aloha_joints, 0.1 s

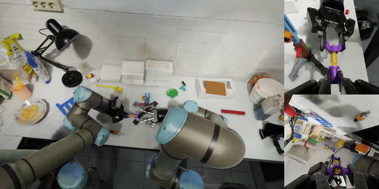R joints 66 -85 133 -59 -26 165, 336 -4 188, -3 100 -8, -90 -7 -42, 42. L joints 56 -109 142 -151 -115 -129, 334 69 186, 10 -58 -81, -99 -2 -11, 15. Camera -96 -38 1053, 56 2 -83, 6 -100 2
[0.980, -1.896, 2.486, -2.638, -2.000, -2.245, 0.17, 1.160, -1.484, 2.319, -1.029, -0.450, 2.885, 0.48]

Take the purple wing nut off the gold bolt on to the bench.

[0.980, -1.896, 2.486, -2.638, -2.000, -2.245, 0.00, 1.161, -1.474, 2.313, -1.017, -0.452, 2.459, 0.02]
